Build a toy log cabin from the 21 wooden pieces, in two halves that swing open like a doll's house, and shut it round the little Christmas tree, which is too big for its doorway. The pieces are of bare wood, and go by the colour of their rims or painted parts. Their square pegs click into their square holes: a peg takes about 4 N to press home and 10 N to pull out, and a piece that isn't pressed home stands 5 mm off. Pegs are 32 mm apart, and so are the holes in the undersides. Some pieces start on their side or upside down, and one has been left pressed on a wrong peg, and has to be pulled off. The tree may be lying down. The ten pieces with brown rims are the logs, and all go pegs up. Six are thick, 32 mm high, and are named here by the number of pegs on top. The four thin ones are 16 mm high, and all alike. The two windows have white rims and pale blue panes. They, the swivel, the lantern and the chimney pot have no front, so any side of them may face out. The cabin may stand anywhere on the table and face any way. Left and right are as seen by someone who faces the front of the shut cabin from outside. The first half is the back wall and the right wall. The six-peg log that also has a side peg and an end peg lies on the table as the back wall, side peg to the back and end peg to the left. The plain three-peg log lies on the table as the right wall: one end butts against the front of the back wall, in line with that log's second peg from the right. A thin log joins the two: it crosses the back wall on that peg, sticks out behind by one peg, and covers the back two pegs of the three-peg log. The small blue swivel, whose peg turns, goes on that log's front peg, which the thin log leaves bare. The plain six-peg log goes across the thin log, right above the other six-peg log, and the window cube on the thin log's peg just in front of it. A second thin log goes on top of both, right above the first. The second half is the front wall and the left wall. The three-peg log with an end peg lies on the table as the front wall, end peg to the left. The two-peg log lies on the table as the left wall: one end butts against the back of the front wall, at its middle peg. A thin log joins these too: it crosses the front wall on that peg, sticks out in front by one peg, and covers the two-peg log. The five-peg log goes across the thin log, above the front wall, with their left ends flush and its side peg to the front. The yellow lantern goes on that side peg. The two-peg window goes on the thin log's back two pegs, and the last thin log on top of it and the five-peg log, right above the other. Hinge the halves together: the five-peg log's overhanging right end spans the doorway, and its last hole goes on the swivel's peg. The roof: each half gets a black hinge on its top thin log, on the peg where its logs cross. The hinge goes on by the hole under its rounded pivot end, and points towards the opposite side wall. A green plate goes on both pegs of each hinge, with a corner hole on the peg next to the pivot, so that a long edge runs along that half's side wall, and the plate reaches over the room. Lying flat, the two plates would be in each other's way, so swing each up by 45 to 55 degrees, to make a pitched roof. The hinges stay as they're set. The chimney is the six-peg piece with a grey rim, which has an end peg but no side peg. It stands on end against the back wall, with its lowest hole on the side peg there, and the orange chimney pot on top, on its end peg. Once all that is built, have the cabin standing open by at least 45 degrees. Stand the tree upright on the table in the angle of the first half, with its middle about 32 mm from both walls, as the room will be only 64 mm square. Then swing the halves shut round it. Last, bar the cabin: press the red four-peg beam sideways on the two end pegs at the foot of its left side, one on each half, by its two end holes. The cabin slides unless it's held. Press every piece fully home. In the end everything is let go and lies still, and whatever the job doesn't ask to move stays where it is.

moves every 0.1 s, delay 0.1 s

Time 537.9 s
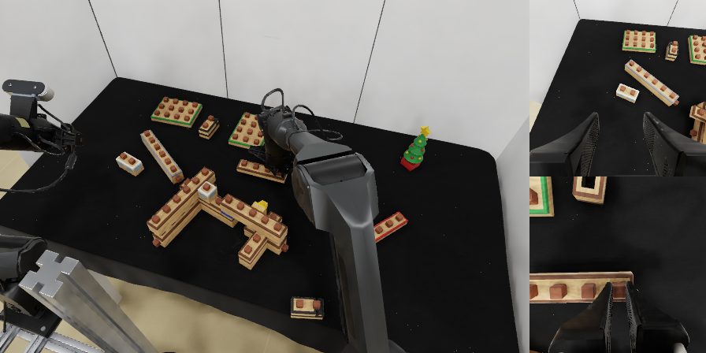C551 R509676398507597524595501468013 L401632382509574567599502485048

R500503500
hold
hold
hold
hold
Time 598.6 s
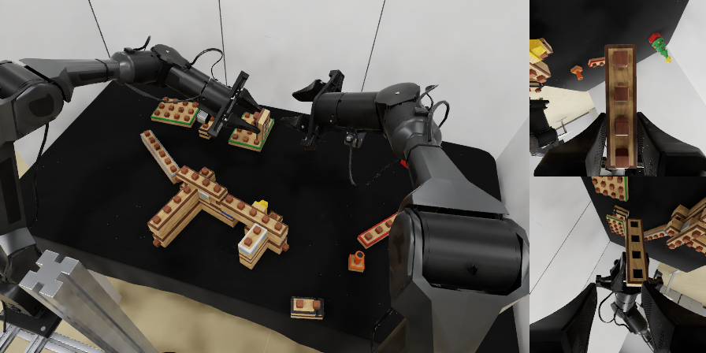C551 R515613381438550560462548421047 L499630387584548473550455574031

R529513468504495477500 L501519462510517513490
R528517470505494476500 L500520462510517513490
R527519472505494476500 L498519466511516512490
R527519474504494476500 L498517469512515512490
R527518475504494475500 L497516472512515511490
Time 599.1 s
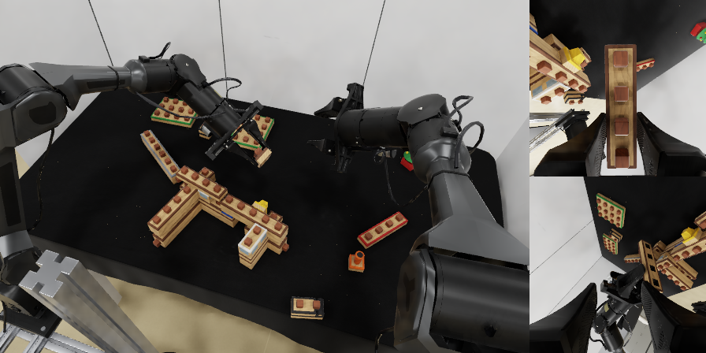C551 R527617369452563561486563424047 L499640370563568462576458550031

R527518476504494475500 L496516473513515511490
R528517477504494475500 L495514477514515510490
R528517477504494474500 L495513479514515510490
R528516477504494474500 L495511482515514509490
R529516477503494474500 L495510484515514509490
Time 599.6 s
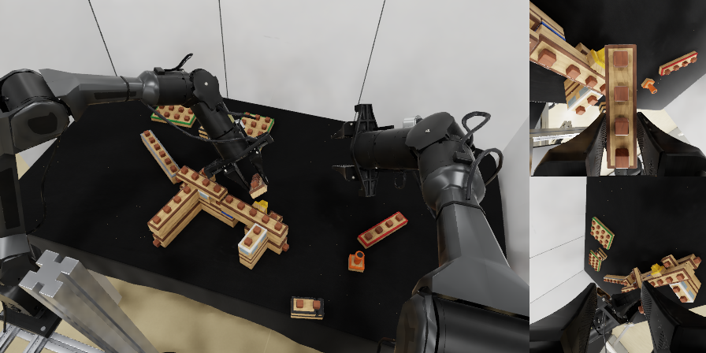C551 R535620361466571562511568428047 L497647360544582463590464525031

R529515477503493475500 L495509486516514508490
R528515477502493475500 L495508488516514507490
R527514477501493474500 L496506490517514507490
R527513477501493474500 L497505492517514506490
R528513476500493474500 L498503494518514505490
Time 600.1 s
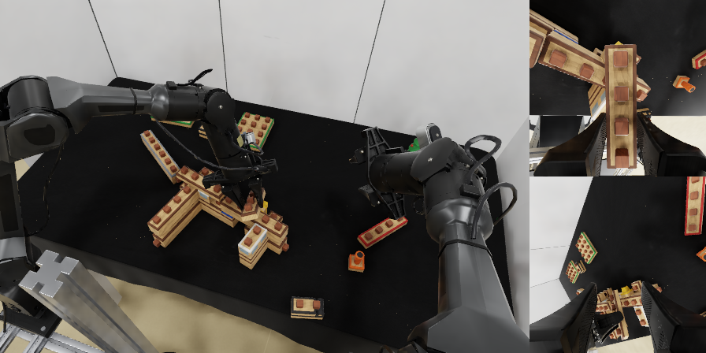C551 R545624352484576563539563433047 L494653353525593473596473496031

R528512476500492474500 L500501495518514504490
R527511476499492474500 L501499497518513503490
R526511476499491474500 L502497497518513503490
R525510477498491475500 L504495499519513502490
R524510477497491475500 L505494499519514501490
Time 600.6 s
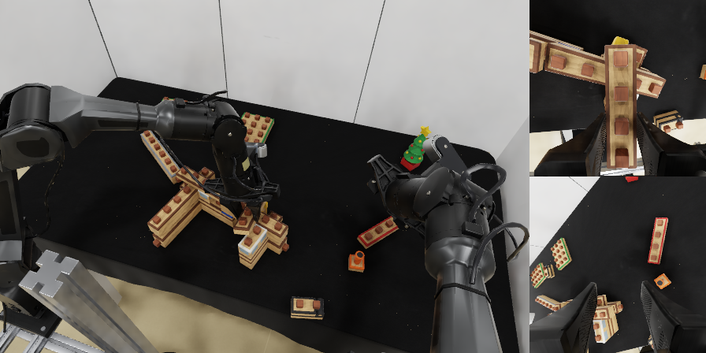C551 R553627342502578562564547439047 L493655349512599491594485470031

R524509477497492475500 L507492500519514500490
R524509477497492474500 L509490500519514499490
R523508477496491475500 L512491500519513498490
R521507479496492477500 L513493500518512497490
R516506485496494482500 L512494501514508497490
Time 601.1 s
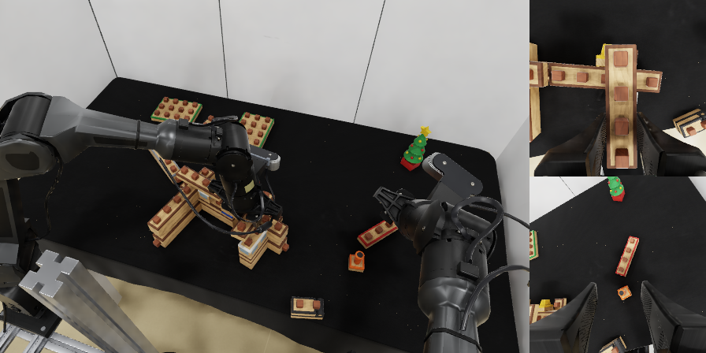C551 R561629334519577561581523446047 L495654347510599513585499448031

R512505489497495486500 L509500502509505497490
R510505491497496488500 L506506502505502497490
R509504492497496490500 L505510502502501497490
R508504492497497491500 L505510501
R507504493498497492500 L505510501502500498490
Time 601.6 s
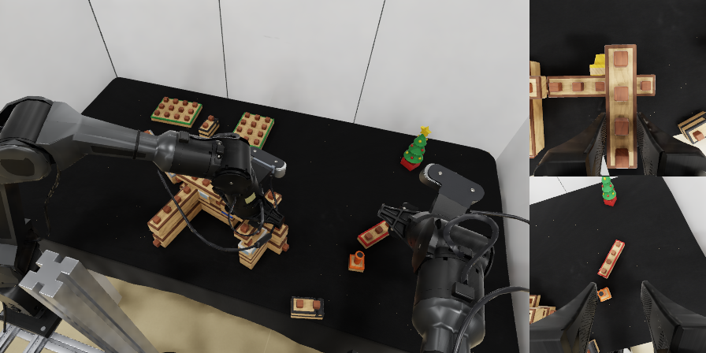C551 R564630330526575560586510450047 L496655348512597520582501443031

R507504493498497492500 L504511501
R507504493498497492500 L504511501
R506503495498498493500 L504509500
R505503496498499494500 L505506501
R504503498499499496500 L504504501
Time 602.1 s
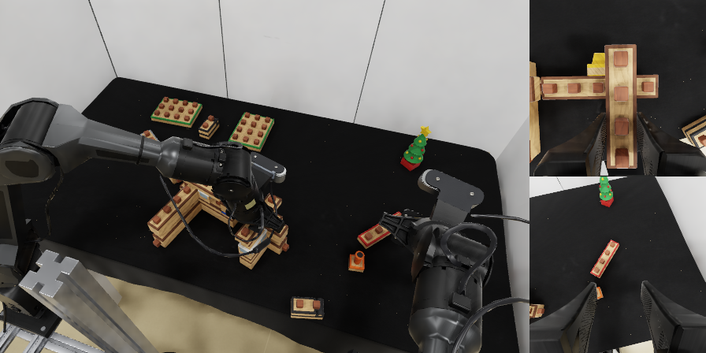C551 R566631328530575560588503452047 L496658348512597521582502443031

R503503499 L504502501
R502503499 L504502501
R502502499 L504502501
R502502499 L504502501
L503501500
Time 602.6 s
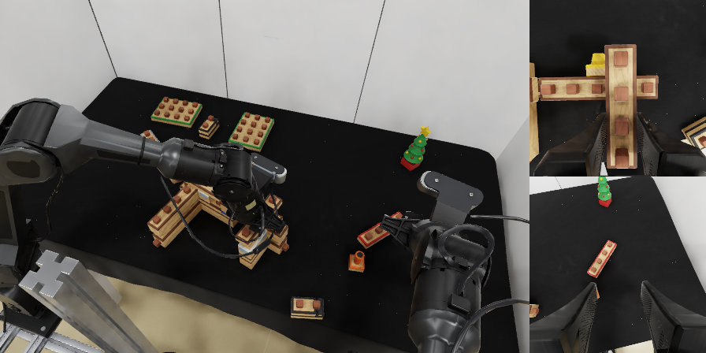C551 R566631328530574560588502453047 L497659348513597521582502443031

hold
hold
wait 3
L500503501
L500506502
L500506502
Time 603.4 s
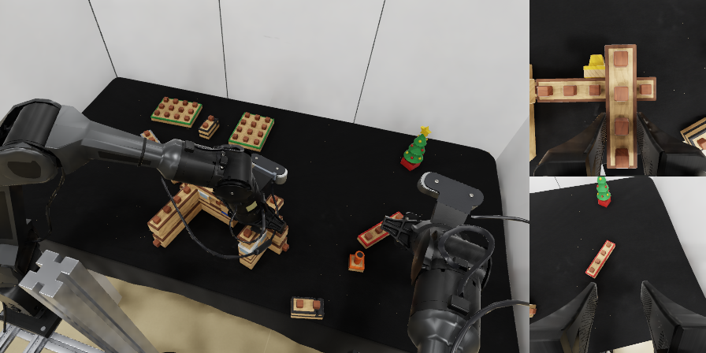C551 R566631328531574560588501453047 L497660348513597522582501443031

L500505503
L500502503
L500501503
L499501503
L499501503
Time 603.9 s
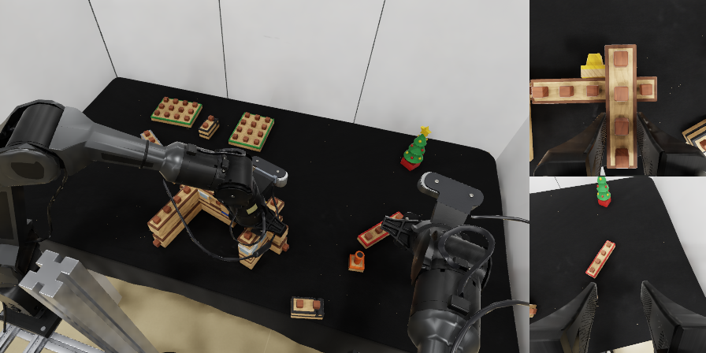C551 R566631328531574560588501453047 L497661348514597521582501443031

L499501503
L499500503
L499500503
L500501502
L500501502
hold
